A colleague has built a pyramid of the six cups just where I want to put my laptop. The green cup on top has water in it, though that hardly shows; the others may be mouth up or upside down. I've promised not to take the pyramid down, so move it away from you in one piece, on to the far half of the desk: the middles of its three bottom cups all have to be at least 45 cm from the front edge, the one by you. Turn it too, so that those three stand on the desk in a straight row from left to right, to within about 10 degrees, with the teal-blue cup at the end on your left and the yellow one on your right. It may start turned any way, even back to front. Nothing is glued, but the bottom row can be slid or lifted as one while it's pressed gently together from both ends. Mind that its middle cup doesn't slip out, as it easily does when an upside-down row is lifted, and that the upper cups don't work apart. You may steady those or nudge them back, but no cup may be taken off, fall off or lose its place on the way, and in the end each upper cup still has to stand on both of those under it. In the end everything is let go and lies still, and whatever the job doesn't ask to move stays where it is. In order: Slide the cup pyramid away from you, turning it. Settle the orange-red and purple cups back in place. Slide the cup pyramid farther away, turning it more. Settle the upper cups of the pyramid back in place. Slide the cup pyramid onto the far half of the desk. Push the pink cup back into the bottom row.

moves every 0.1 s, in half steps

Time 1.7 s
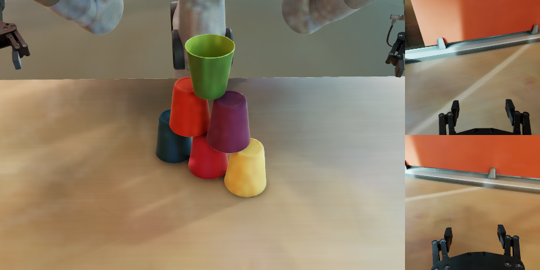C540 R426576377528525407404498471071e435606498 L583582376474527407404498527071e574607498

R506504498500498500500 L496504500
R512508498500494500500 L492508500500502500500
R536524493502482502500 L478522501502508498500
R554538490504474504500 L468534501504510498500
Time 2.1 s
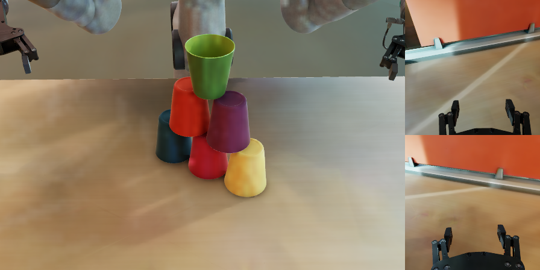C540 R431579376535526410407497463071e434606498 L580584376471527408405499530071e573607499

R536530493504484502500 L478526501504508500500
R536530497502482502500 L476528503502508500500
R552538496502474504500 L466536503502510498500
R550540498504476502500 L464538505504510498500
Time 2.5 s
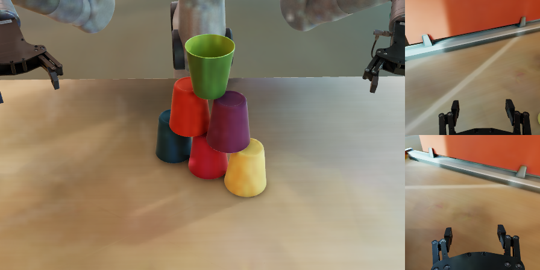C540 R440586375548528417414496449071e430605498 L575590377466529411407500536071e573607501

R550538500504474502500 L464536505504512498500
R554542504504470504500 L460540507504512498500
R544534503504476504500e462488497 L468536507504510498500
R544536507502474504500e458486497 L464538509504510498500
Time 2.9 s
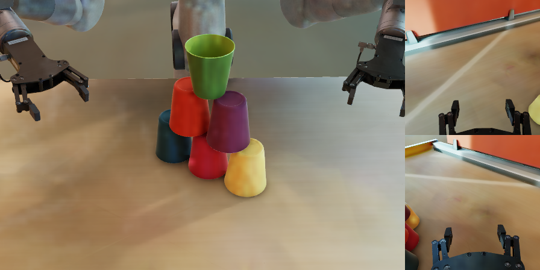C540 R450593376562531428425495434071e425603497 L568597378460531414410501543071e573607504

R548546513502470504500 L458542509506512498500
R538538511504476502500 L466534509504510500500e510496512
R536536513504476504500e460482489 L466534509504512500500
R543542521502468504500e450476486 L460544513504514496500
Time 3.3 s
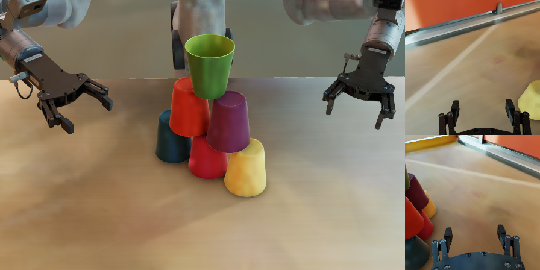C540 R459600379574533442440495420071e418600495 L560604380453534418413501550071e574606506

R528538515504476504500 L468534511504510498500
R529538517504476504500 L466536513504510498500
R537544527502468504500 L459542517504514498500
R525532519504478504500e453472483 L468532513504510498500
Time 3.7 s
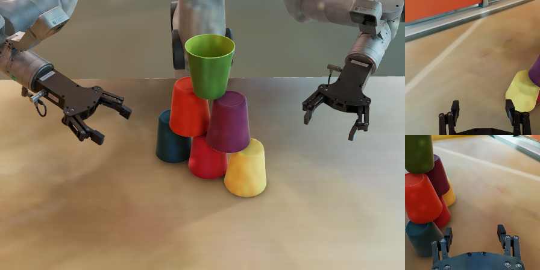C540 R466608384583536458457496410071e413597491 L553611382447536423418501557071e574606509

R521532519504478504500e447464480 L470532515504510498500
R525548533502466508500 L459540519504514498500
R525556539504462506500 L451550526506516498500
R519550537504464506500e477474455 L453548525506516496500
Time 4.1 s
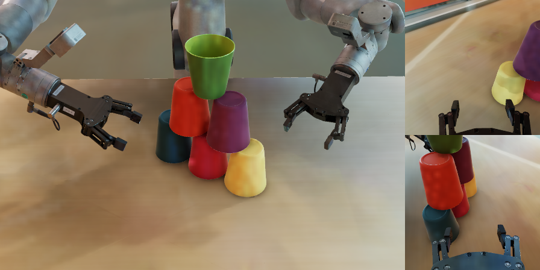C540 R471617391590539479479497402071e407592485 L545619386441539429423501564071e575605510

R511530520502478504500e469470469 L472530517504510498500
R503528518502480504500 L476524515504508498500
R503530524502478504500 L472528517502510498500
R503530524504478504500 L471528519502510498500
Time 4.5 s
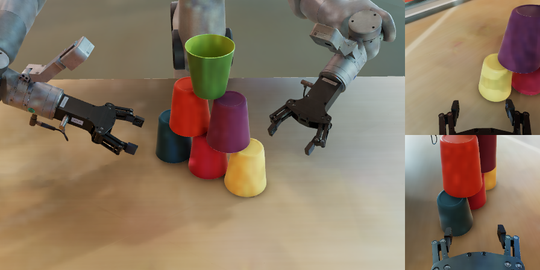C540 R473623396591542495495498400071e403589479 L539624389437541434428501569071e575605511

R502516514502486502500e481474475 L482520513504506498500
R496514510500490502500 L486516510502506500500
R496516512500488502500 L486516508502506500500
R498516512502488502500e485476476 L486514508
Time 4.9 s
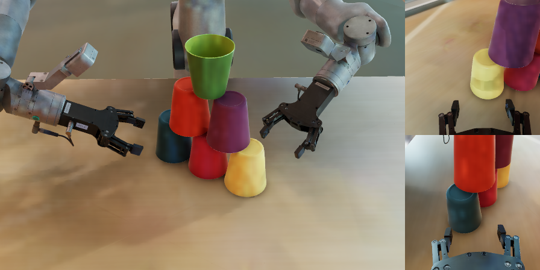C540 R473627399591542503504499400071e401585475 L536627391435542437431500572071e576605511

R496512508502490504500 L488512508502504498500
R496512506500492502500 L490510508
R498510508500492500500 L492510506502504498500
R496510508502494502500 L492510506
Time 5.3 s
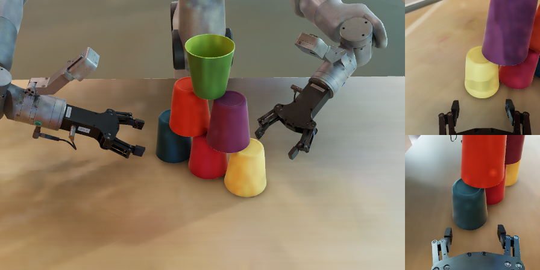C540 R473629401590543509510500401071e399582472 L534629393434544439432500573071e576605512

R496508506502494502500 L492510506
R498504504 L494506504
L498504502
hold
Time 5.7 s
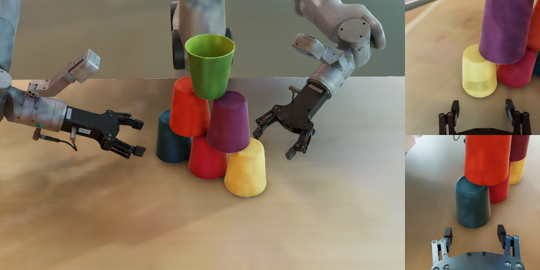C540 R473630402589543511512500401071e399580470 L534629393434544439433500574071e576605512

hold
R502506500 L496508496500502500500
R504512500 L492512492
R514522502 L483520480
R524528503e496490490 L477524475
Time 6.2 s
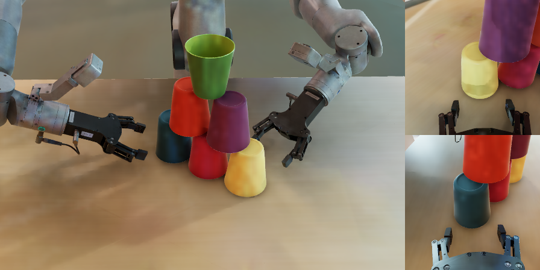C540 R475632402590543511512500401071e399581470 L532633391433544440433500574071e575605510

R518520505e488480488 L483516482
R512514506500500504500 L485508482500502502500
R518510501 L483508480
R520508505 L483506482
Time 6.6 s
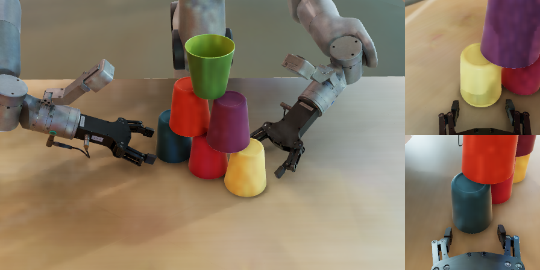C540 R478635402589544510511500401071e398578468 L528636388433544441434499575071e574606506

R520508505 L484504486
R520506505e494486490 L486502486
R520504505e492482488 L488500486
R512502504 L490500488
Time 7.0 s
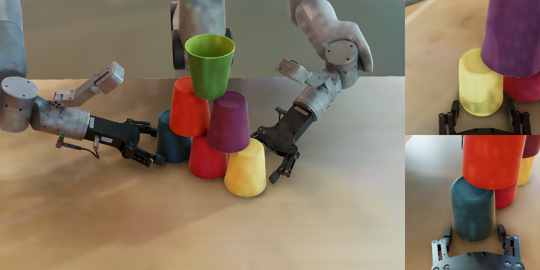C540 R481636403589544510511500401071e398577467 L526636386432544441434500575071e572607504

R512500502 L490500490
R514500502 L490500490
R516500502 L490498490
R512500502e496492494 L494498492
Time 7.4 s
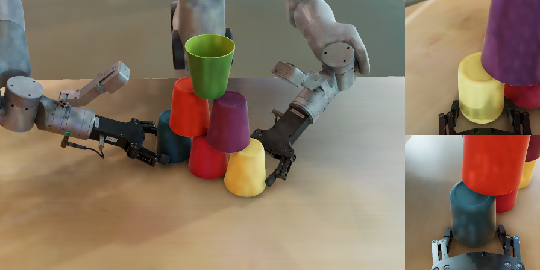C540 R483636403589544510511500401071e398577466 L524636384432544441434500575071e571607502

R506500502e496490496 L498498496e508500494
hold
hold
hold
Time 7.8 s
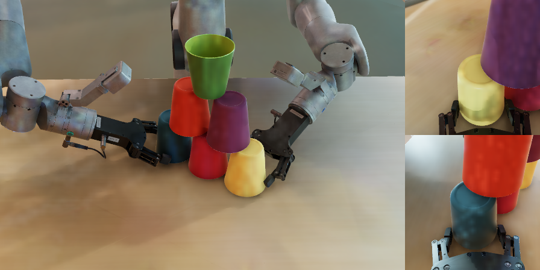C540 R484636403589544511512500401071e398576465 L523636383432544441434500575071e572607501

hold
R502498498
hold
R502498500500502500491 L500498500500502500492
R502500500500502500491 L500500500500502500492
R500500502500500500494 L500500500500502500494
hold
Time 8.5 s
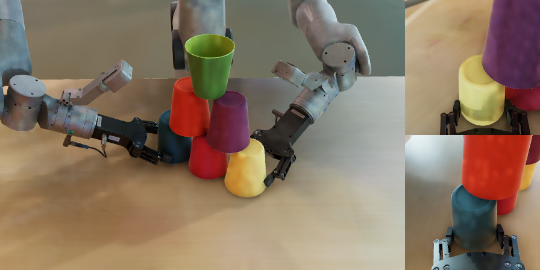C540 R485636403589544510511500401066e398576466 L524636383432544441434500575066e573607501

hold
hold
R500502500500500500490 L500502500500500500490
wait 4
L498500502
hold
R504500498 L494502504
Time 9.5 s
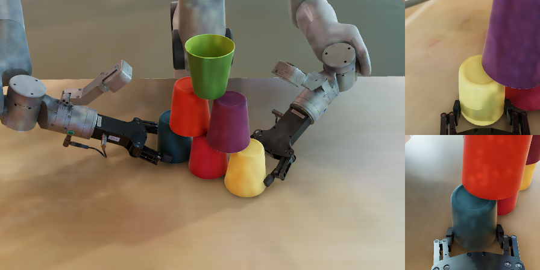C540 R485636403589544510511500401066e398576465 L524636383432543441434500575066e573607501

R506498496498500498490e498488490 L488502506500502500490
R508496494e498488488 L484504510502504502490
R508494492498502498490 L482504513502504504490
R506494494 L482504511502506502490
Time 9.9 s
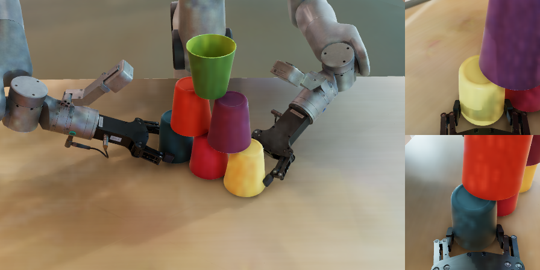C540 R485636403590543510512499401066e397575465 L523636383432543441434500576066e573607501

R506496496498506498490 L482504511502508502490
R506496504498512498490 L478504511502514502490
R506496514500518498490 L474504513502520502490
R507496522500522500490 L470506515504528502490
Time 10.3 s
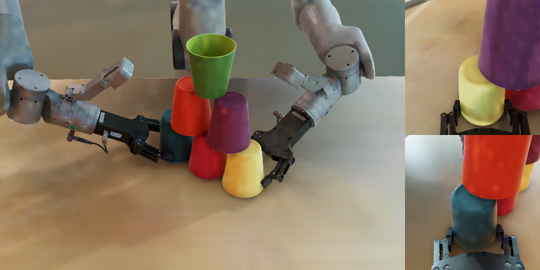C540 R486636405590543501502499400066e394573470 L522636382428543446440501580066e575607497

R505496528500524500490 L466506515504532502490
R507496530500526498490 L464506515504532502490
R507496530500526498490 L465506517504530502490
R509496530500526500490 L465506519504530502490
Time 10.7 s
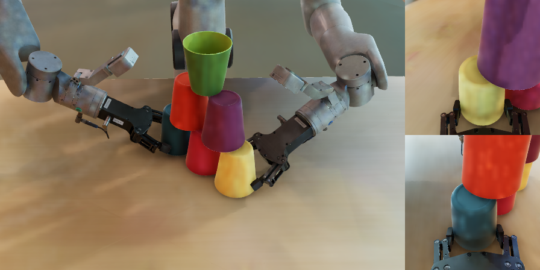C540 R486636409589543486486499401066e388570478 L519636382420543458454501589066e578606488

R509498530500524500490 L465506519504532502490e531484451
R509498528500524498490 L465508521502532502490e532480447
R509498526500526498490 L467508523502532500490
R509498526500526500490 L465508523504532500490
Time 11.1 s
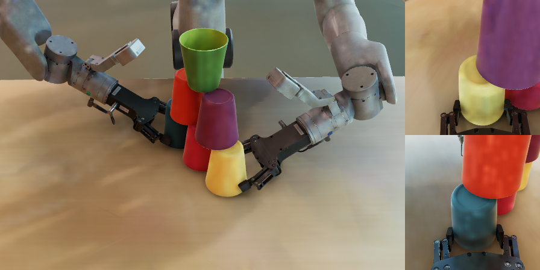C540 R488636415585543470468499405066e384565486 L516636382414543473470501595065e583603478

R509498526500526500490 L465508523504532500490
R509498524500524500490 L465508525504532500490e514474444
R509498522500524500490 L465508525504532500490e516470443
R509498518500526500490 L469510527504532498490
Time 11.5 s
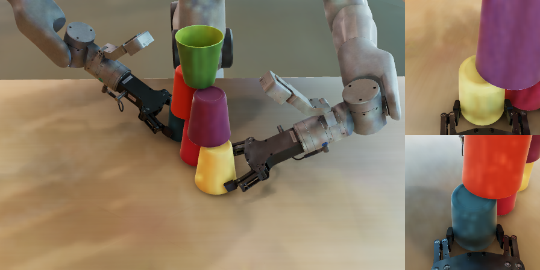C540 R490636420579543456452499412066e383563490 L511636383410543489488500599065e585598467

R509498518500526500490 L469508527504532498490
R508498516500526500490 L465508527504532498490
R510498516500526500490 L465508527504532500490e490468444
R510498514500526500490 L467510529502532500490e494462442
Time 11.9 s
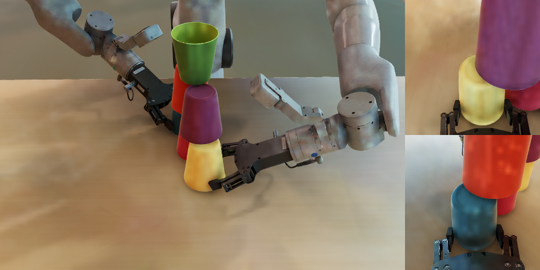C540 R492636425568543441435499424066e384566494 L505636385410543507508500600065e583592455

R508498512500526500490 L473512531502532496490
R504498504498516500490 L481510527504522496490
R502498500498514500490 L485510526504520496490
R502500500498516500490 L483510527502520498490
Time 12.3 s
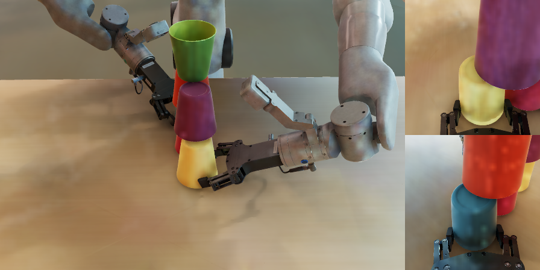C540 R494636428561543433426499432066e386570497 L502636386411543518520500598065e582585446

R500500498500514500490 L487512524502518496490
R498500494500508500490 L491512522502512498490
R496500494498506502490 L493510522502512498490
R496500498500504502490 L495508518502508498490e502486488
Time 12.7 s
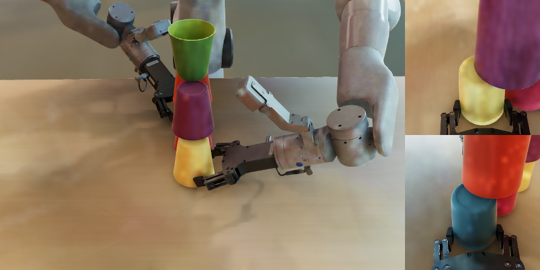C540 R495636429558542431423500436066e387572498 L501636387412543522525500597065e581582442

R498502502 L496506514500506496490
R498502502502500500490 L498504510
R498502504 L498502506500502498490
L500502506
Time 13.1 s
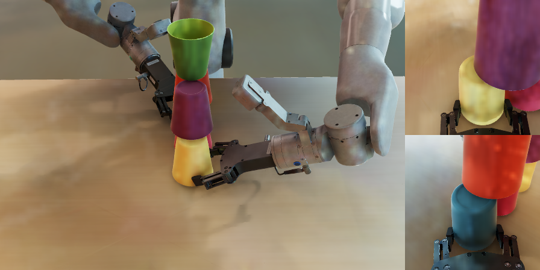C540 R495636429558543431423500436066e387572499 L501636387413544523526500597065e581580441

L500502506e506492496
L500502506e504492496
L500502506
L498502506
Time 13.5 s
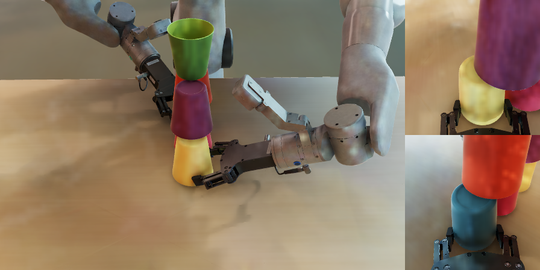C540 R495636429558543431423500436066e387572499 L501636387413544523526500597065e582579441

L498502506
L500502504
L500502504
L500502504
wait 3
R500502500500500502514 L500502502500502500514
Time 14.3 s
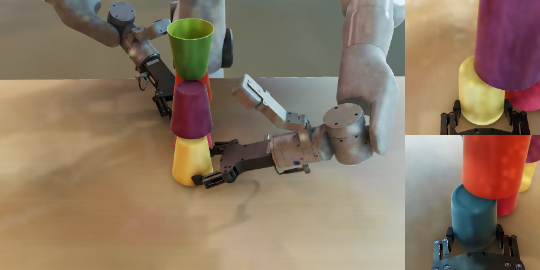C540 R495636429558543431423500436066e387572499 L501636387413544523526500597065e582579441

R500502500500500502506 L500502502500502500507
L500502502500500500505
R502496498 L498498498
R502496498 L498496496
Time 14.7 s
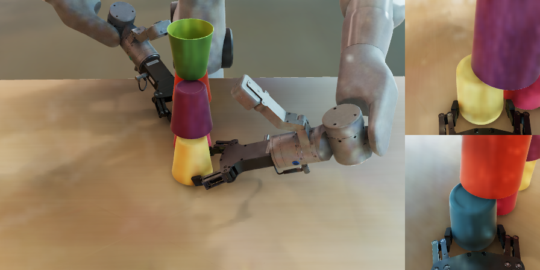C540 R494637430557544431423500436070e387572499 L501637388414544524527500596071e582579441

R502498500 L500496496
R494496508 L512496494
R486496516 L524496491
R477496529500494500500 L530492489
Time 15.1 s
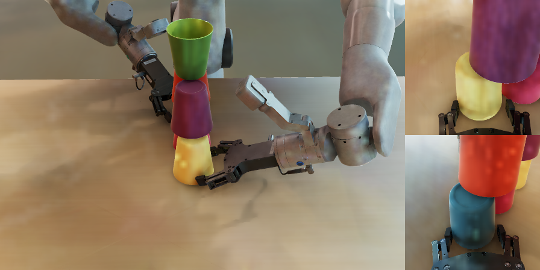C540 R492636431558543431423499436070e386569499 L503637388414544525528500596071e583579441

R473496537502488500500 L528486487
R461486535502484500500 L526472493e530476495
R451474534500482500500 L524462497e542470499
R450452506500478502500 L522456505
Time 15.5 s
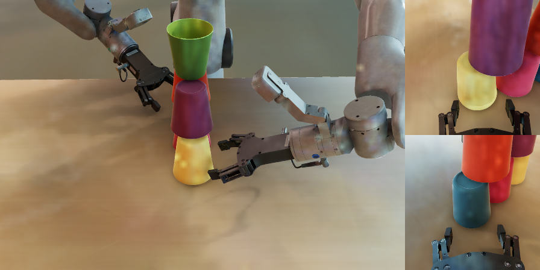C540 R484632437566544439432500427070e380554497 L508631388414544524527499596071e589575442

R455432479500474502500 L512444512
R482422447496472500500 L502438516
R506428434496472500500 L496436514
R530442435496476500500 L486444514e532466501
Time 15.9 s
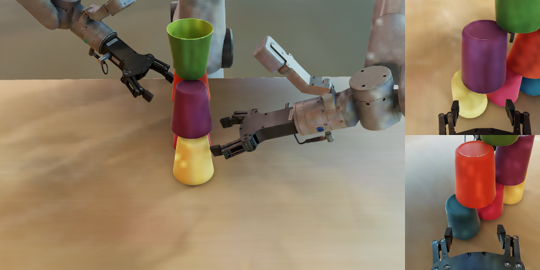C540 R481620430576544451445502416070e377540494 L509622392414544525527499596071e597572444

R540460443496480502500 L482452513e526466497
R545476459496484500500 L482474513
R543484467496486498500 L478482509
R535494479498492498500 L474492507
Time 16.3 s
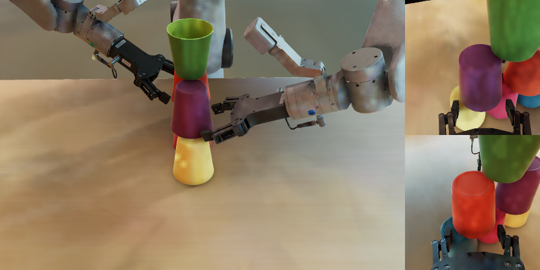C540 R490615421581544461457500410070e379550491 L504616395414544524527500596071e600568444

R527496481 L474496505
R520498491 L478498505e496486488
R516498494 L482496505e496484488
R508500496500500500495e504516504 L492496500498502500494
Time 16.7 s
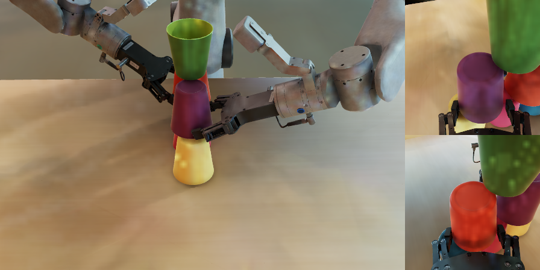C540 R494615419581543461457500410070e380555490 L501616396414544524527500596071e600566443

R504500498500500500495 L496496498500500500495
L496496498
L498496498
L498496498
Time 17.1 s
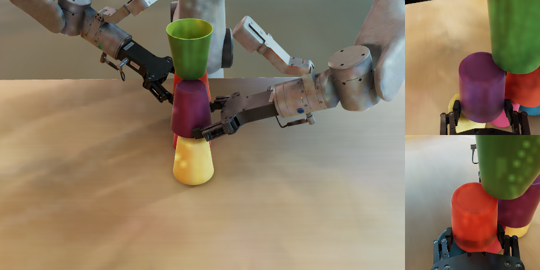C540 R494615419581543461457499410068e380556490 L501616396414544524527499596066e600566443

L498496498
R500502504500500500492 L498498498498500502494
R500502502500500500492 L498498498498500502494
R500500502502500500493 L498498498500500500495
hold
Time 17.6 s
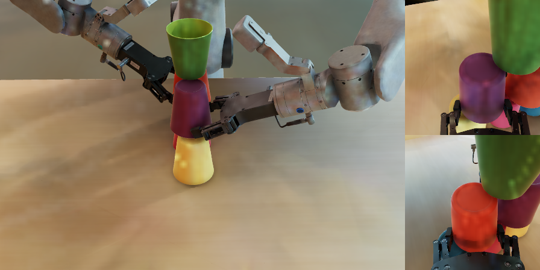C540 R494615419581543461457500410068e380556490 L500615396414544524527500596065e600566443

hold
R500502502 L500498498500500500506
R500504502 L500496500
L502496504
L502498510
R500500502 L502502506
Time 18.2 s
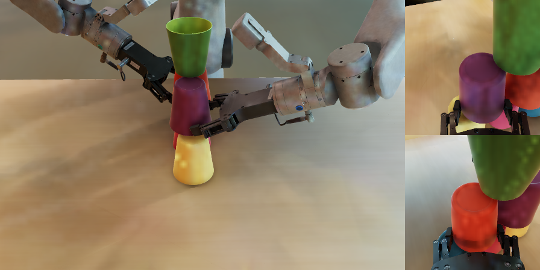C540 R494615419581543461457500410068e380556490 L500615396414544525527500596065e600566443

R500496502 L502506502e504488496
R500496502 L502506502e504486494
L504504502
R498500500 L504500502
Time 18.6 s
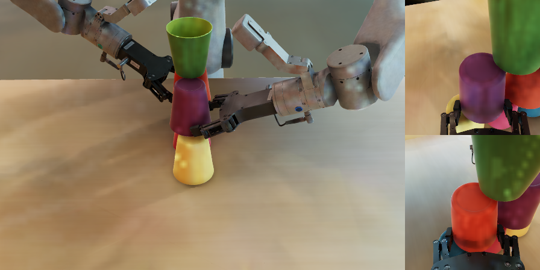C540 R494615419581544461457500410068e380556490 L500615397414544525527500596065e600564442

R498502498
R500502498498500500514 L502500502500500500514
L502500500500500500506
L502500500500500500505
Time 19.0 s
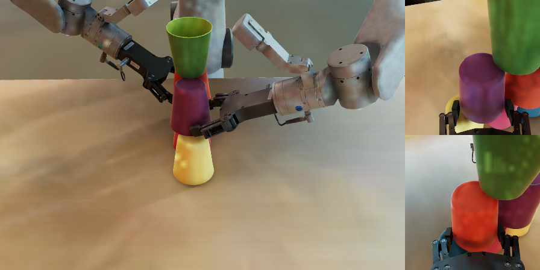C540 R494615419581544461457500410070e380555491 L500615397414544525527500596070e601564442

hold
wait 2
R488498504 L512500498
R476498511 L526500493
R466500515 L536500489
